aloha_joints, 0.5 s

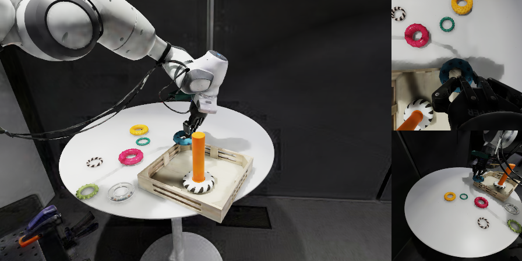R joints 8 57 -7 -69 30 119 68, 732 126 69, -8 33 -94, 98 21 -1, 29. Camera 184 -484 528, 61 64 -48, 72 -69 -1
[0.148, 1.000, -0.114, -1.198, 0.518, 2.080, 1.178, 0.33]

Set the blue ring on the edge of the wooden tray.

[0.147, 1.005, -0.114, -1.201, 0.523, 2.096, 1.178, 0.61]
